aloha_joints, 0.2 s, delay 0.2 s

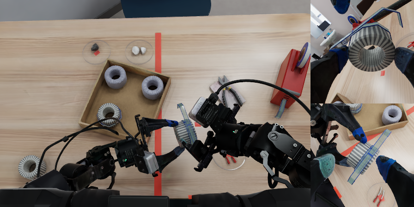R joints 2 66 -35 127 51 8 -35, 213 -66 205, 35 63 -70, 84 -54 -6, 57. L joints -11 -27 59 68 20 7 -46, 222 -43 139, 33 -94 1, -71 -26 -65, 62. Camera -1 -11 865, 39 3 -92, 2 -100 -3
[-0.188, -0.467, 1.029, 1.184, 0.349, 0.118, -0.800, 0.67, 0.028, 1.148, -0.605, 2.208, 0.884, 0.139, -0.616, 0.61]

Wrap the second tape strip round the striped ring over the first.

[-0.312, -0.491, 1.097, 1.085, 0.392, 0.000, -1.020, 0.50, -0.037, 1.187, -0.613, 2.083, 0.773, 0.398, -0.308, 0.72]
